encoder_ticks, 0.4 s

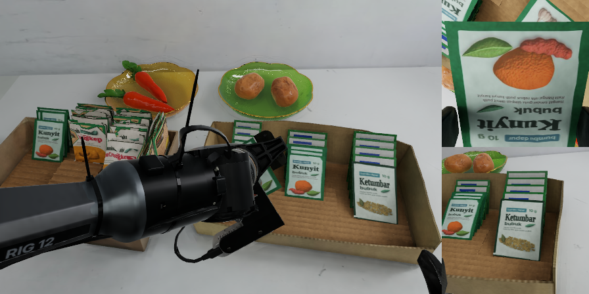R joints 4 -1 2 -1 18 7, 178 -280 140, 96 7 -27, 5 -100 -8, 100. L joints -54 99 -70 48 40 68, 334 -4 148, 69 -13 -71, -27 87 -42, 75. Camera 6 22 530, 70 1 -72, -1 -100 -2
2092,2032,2070,2034,2253,2123,100,1429,3180,1252,2593,2508,2816,75

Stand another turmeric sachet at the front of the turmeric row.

2092,2032,2070,2034,2253,2123,100,1307,3410,989,2645,2619,3101,71
